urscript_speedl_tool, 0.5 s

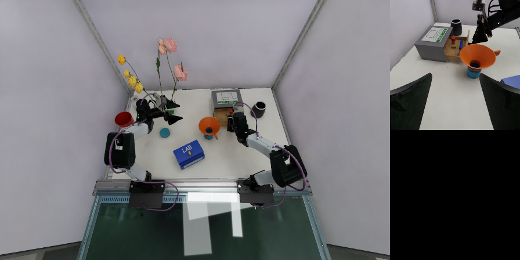R 203 862 531, -6 55 83, -100 -3 -6, 34. L -117 733 544, 97 0 26, 26 1 -97, 86. Camera 962, -3 87 50, 100 3 0

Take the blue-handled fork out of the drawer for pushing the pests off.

speedl(in_tool([-0.062, 0.009, -0.001, 0.30, 0.35, 0.97]), a=5) # right
rq_move(168) # right
speedl(in_tool([0.000, 0.000, 0.000, 0.00, 0.00, 0.00]), a=5) # left
rq_move(0) # left
